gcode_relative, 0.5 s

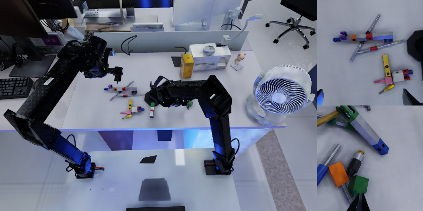R 334 -176 65, 45 -64 -63, -31 -77 56, 0. L 343 189 253, 46 -7 -88, -17 -98 -1, 81. Camera -195 -25 835, 54 0 -84, -3 -100 -1

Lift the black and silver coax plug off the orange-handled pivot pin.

T1 G91 G1 X9.2 Y-7.6 Z0.6 A10.1 B6.2 C-6.8 S11.0
T2 G91 G1 X0.0 Y0.0 Z0.0 A0.0 B0.0 C0.0 S81.3
